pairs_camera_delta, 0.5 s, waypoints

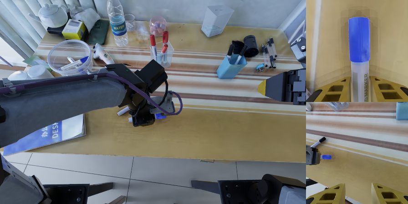R 273 -33 370, -45 -6 89, 89 1 46, 25. L -18 54 546, 20 42 89, 16 88 -45, 16. Camera 545, 1 -43 -90

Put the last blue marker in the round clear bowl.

R: position x=+0 y=+0 z=+0 rotation rx=+0.0 ry=-0.1 rz=+0.0 grip=-1 | L: position x=-129 y=-137 z=-43 rotation rx=+8.4 ry=-9.9 rz=-35.1 grip=-16
